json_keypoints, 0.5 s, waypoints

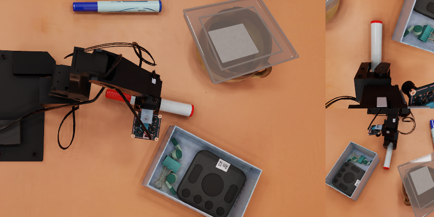R 97 -23 22, 11 -3 -99, -20 -98 1, 17. Camera -23 -113 704, 21 12 -97, 98 -5 20
{"arm": {"points": [83.2, -19.3, 141.1, 100.4, -5.0, 21.7, 93.0, -41.2, 22.0]}}

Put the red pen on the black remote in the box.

{"arm": {"points": [131.5, -74.7, 199.9, 169.2, -83.0, 85.9, 161.1, -101.3, 86.3]}}
